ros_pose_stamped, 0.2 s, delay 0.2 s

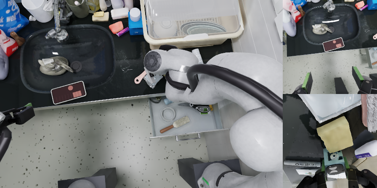R 540 -201 33, 22 -44 -87, 93 36 6, 37. L 344 363 396, 46 1 -89, 2 -100 0, 87. Camera 225 14 990, 20 -2 -98, -11 -99 0
right_pose: {position: {x: 0.5399, y: -0.2007, z: 0.0326}, orientation: {x: 0.555, y: 0.792, z: -0.120, w: 0.225}}
right_gripper: {position: 0.0375}
left_pose: {position: {x: 0.3435, y: 0.3634, z: 0.3959}, orientation: {x: -0.972, y: -0.009, z: -0.236, w: 0.004}}
left_gripper: {position: 0.0874}

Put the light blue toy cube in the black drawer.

right_pose: {position: {x: 0.5346, y: -0.1906, z: 0.0506}, orientation: {x: 0.554, y: 0.792, z: -0.120, w: 0.225}}
right_gripper: {position: 0.0000}
